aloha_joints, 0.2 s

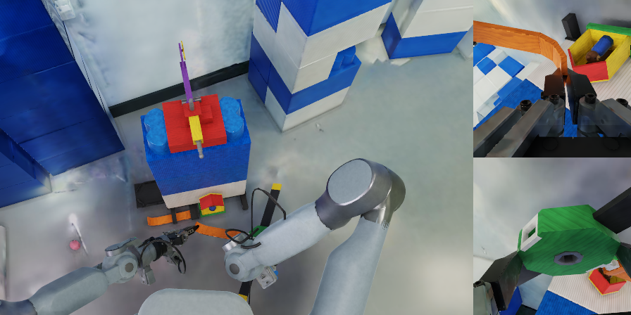R joints -135 -75 68 129 -38 1 -64, 330 -128 297, 37 -17 -91, -51 78 -36, 82. L joints 56 -33 28 -103 90 -1 0, 385 77 199, 54 -66 -53, 19 71 -68, 5. Camera 52 -42 1570, 40 0 -92, 4 -100 2
[0.975, -0.574, 0.491, -1.792, 1.564, -0.023, 0.008, 0.05, -2.364, -1.307, 1.189, 2.243, -0.655, 0.025, -1.117, 0.81]

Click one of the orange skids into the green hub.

[0.973, -0.577, 0.492, -1.814, 1.565, -0.024, 0.031, 0.00, -2.364, -1.307, 1.189, 2.243, -0.655, 0.025, -1.117, 0.69]
